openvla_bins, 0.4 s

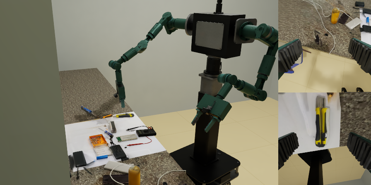R -128 82 2020, 8 90 43, -22 -41 89, 80. L 307 167 1343, -60 79 -15, -58 -29 76, 80. Base. Camera 886, 0 -94 -34

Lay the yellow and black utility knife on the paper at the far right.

129 135 128 130 130 126 255 127 130 127 128 128 128 255 128 128 128
